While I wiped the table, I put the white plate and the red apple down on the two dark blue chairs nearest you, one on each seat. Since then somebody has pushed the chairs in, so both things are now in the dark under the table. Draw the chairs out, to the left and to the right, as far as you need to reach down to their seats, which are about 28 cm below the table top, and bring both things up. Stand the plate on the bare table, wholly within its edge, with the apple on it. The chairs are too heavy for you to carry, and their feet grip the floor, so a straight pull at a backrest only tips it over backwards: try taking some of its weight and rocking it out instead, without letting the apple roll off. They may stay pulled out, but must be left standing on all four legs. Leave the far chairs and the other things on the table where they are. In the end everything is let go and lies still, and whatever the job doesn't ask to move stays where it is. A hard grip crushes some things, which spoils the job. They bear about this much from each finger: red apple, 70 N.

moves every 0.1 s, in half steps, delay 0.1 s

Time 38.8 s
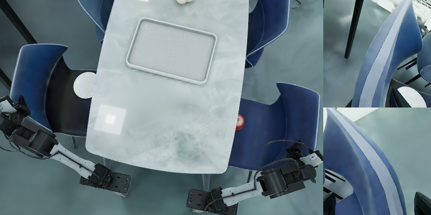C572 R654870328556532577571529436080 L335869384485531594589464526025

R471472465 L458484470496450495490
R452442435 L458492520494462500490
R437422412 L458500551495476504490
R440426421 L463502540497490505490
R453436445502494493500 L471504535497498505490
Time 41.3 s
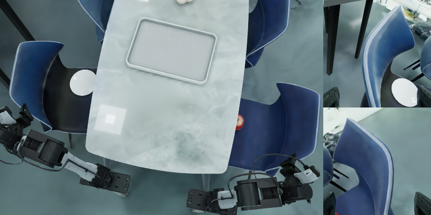C572 R641855311555532577572528437080 L340857368478532592590469532079

L503488503
L501484504
L501484502
L501486502
L501490502
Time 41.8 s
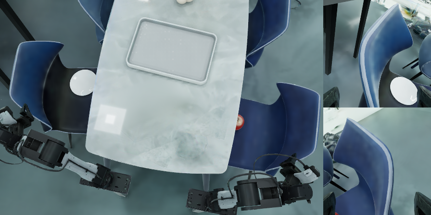C572 R641855311555532577572528437080 L341856368479532592590470531079

hold
hold
hold
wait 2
R489506505498496499485 L510500505500504506486
R477510513496492499485 L521500507498508513486
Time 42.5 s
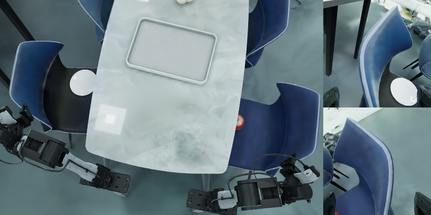C572 R641855311555532577572529437076 L341855368479532592590470531075

R451522526489480497493 L544502515492520529493
R430526541483470492500 L563502526488530545500
R404532558480458487500 L579518538483542563474
R392528566477452479500 L585538542479550573474
R389530569474448476500 L578574546475552580489
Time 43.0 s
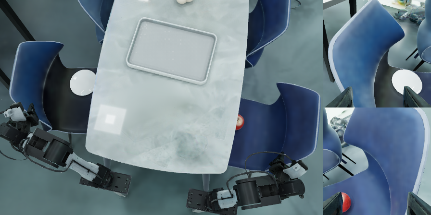C572 R628864317542540581579527445065 L352856372487534593598492516046

R393534568474446476500 L566598548472552585500
R416550562468446476533 L554628549471550587500
R437566555464448475533 L549656546466548587500
R466588549459448474515 L546664545465548587500
R498598551457448473500 L542658546465548589500
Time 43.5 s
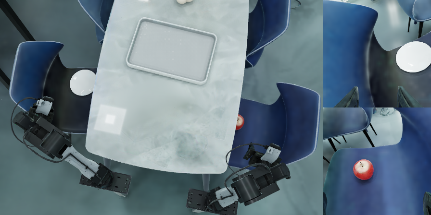C572 R605877329513556582595517474098 L366874383500546589589541479040

R514594556466452470500 L537652548468550592500
R516592562475454470500 L529646552469550594500
R507586567485460477500 L527646551472546585500
R503582570493466483500 L529646550474542576500
R501576575500468485500 L528644548479536558500
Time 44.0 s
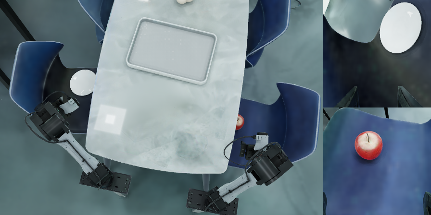C572 R602900340495571570600506501098 L378901394501561579544571444040

R497576578503470489500 L532642547484530544500
R496566572504474491500 L527626542489524528500
R496558566504476493500 L527614536492518517500
R500538552504482493500 L520586526496512509500
R504524543507484494500 L518568518497508505500
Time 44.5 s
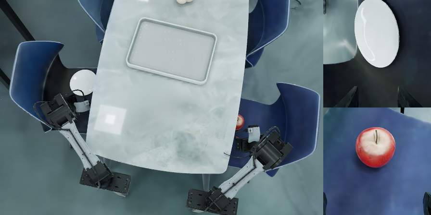C572 R600916352485572567598504517098 L385923404503567574515573433040

R506508529505490495500 L510548507
R507500523505492495500 L506536500
R503496518505494496500 L505532495
R504496515505494496500 L507532494
R504496515505494496500 L507532494
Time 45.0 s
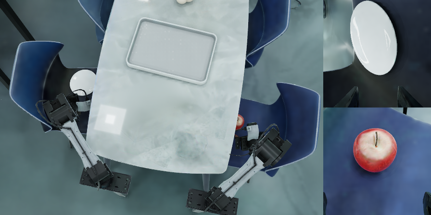C572 R600919354484572567598503520098 L386927407504567574511574433040

R505494517505494496500 L507532494
R504494513503494497500 L506528492
R498496509 L503516497
L498504501
L497498503
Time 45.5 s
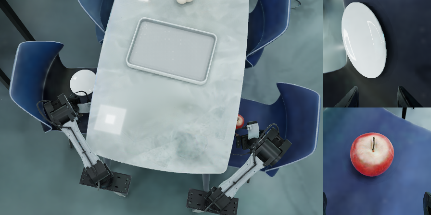C572 R601918356484571568597500523098 L387931405504568573512572432040

hold
hold
hold
R498508507 L503518512502502499500
R496516516 L505538524504504501500
